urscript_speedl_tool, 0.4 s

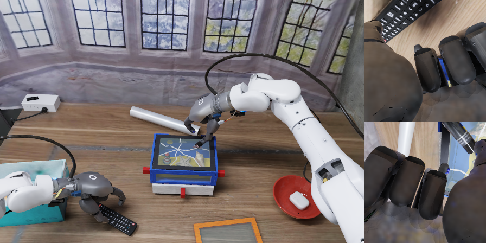R 84 731 709, 13 98 12, 71 0 -70, 42, tips -52 -135 237, -48 -190 237, -17 -140 136, 2 -141 135, 18 -144 125. L -194 859 498, 15 99 -8, 49 0 87, 56, tips -66 132 230, -65 199 229, -28 144 137, -6 148 132, 11 152 128. Camera 918, 2 69 72, 100 -3 0

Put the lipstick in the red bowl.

speedl(in_tool([-0.005, -0.003, 0.054, 0.02, 0.00, -0.02]), a=5) # right
rq_move(143) # right
set_thumb([0.000, 0.000, 0.000]) # right
set_index([0.000, 0.000, 0.000]) # right
set_middle([0.000, 0.000, 0.000]) # right
set_ring([0.000, 0.000, 0.000]) # right
set_little([0.000, 0.000, 0.000]) # right
speedl(in_tool([0.000, 0.000, 0.000, 0.00, 0.00, 0.00]), a=5) # left
rq_move(102) # left
set_thumb([0.000, 0.000, 0.000]) # left
set_index([0.000, 0.000, 0.000]) # left
set_middle([0.000, 0.000, 0.000]) # left
set_ring([0.000, 0.000, 0.000]) # left
set_little([0.000, 0.000, 0.000]) # left
